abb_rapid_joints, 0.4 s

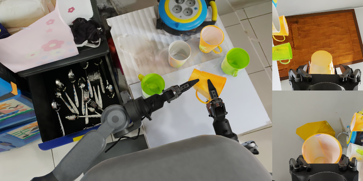R joints 43 -37 -149 128 130 38 -58, 297 -300 201, 98 5 19, 19 -17 -97, 81. L joints 47 -73 26 -99 -99 22 13, 309 -267 202, 17 -96 21, -19 18 97, 89. Camera 105 -20 982, 28 -7 -96, -25 -97 0
T_ROB_R: MoveAbsJ [42.5,-37.0,-149.2,127.7,129.9,38.0,-58.4], vmax, fine, tool0;
T_ROB_R: g_MoveTo 81.5;
T_ROB_L: MoveAbsJ [47.2,-72.9,26.4,-99.0,-99.2,22.3,12.7], vmax, fine, tool0;
T_ROB_L: g_MoveTo 89.4;

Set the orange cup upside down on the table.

T_ROB_R: g_MoveTo 71.4;
T_ROB_L: MoveAbsJ [44.0,-73.9,29.5,-97.3,-100.7,19.9,12.3], vmax, fine, tool0;
T_ROB_L: g_MoveTo 82.0;
